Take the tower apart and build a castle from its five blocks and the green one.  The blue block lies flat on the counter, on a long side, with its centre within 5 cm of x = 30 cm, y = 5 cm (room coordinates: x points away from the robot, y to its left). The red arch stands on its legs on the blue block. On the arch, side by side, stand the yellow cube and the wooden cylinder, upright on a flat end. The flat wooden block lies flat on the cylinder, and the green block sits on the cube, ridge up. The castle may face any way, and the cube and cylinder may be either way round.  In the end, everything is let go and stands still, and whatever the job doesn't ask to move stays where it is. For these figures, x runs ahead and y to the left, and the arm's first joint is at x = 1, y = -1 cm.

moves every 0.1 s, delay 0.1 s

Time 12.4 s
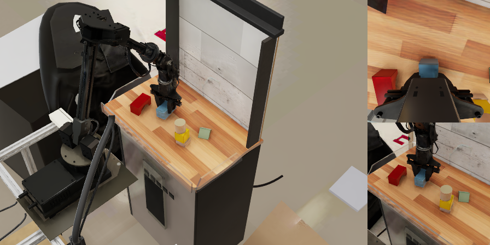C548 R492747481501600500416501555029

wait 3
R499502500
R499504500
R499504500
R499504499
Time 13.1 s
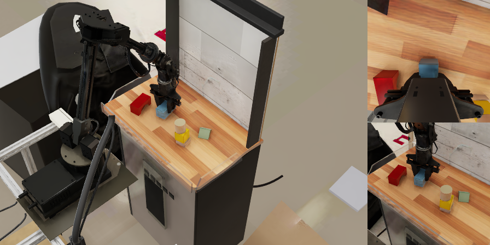C548 R491747481501600501416500555029

R499503499500500500518
R500502500500500500518
R500492501500500500512
R500483500
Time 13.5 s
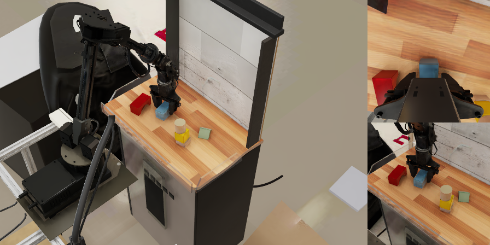C548 R491748481501600501417500555045

R498473501
R497466502
R484476505
R474487509
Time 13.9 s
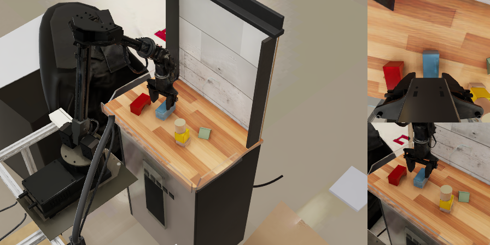C548 R488739481500600500418500558045

R464495510
R460498509499497499500
R471503507500497499500
R482507505500496499500
